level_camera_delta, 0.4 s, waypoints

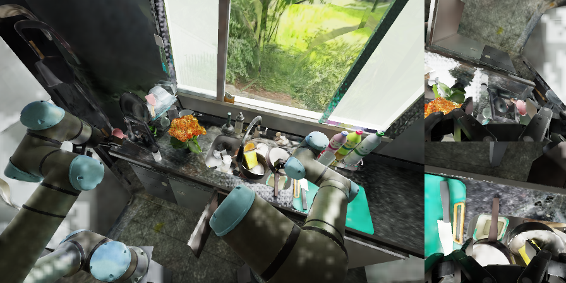R 384 792 481, -4 99 17, -98 -7 20, 88. L -422 559 463, -1 90 43, -100 0 -2, 88. Camera 959, 0 75 66, 100 0 0

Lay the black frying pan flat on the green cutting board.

R492608466482507502500
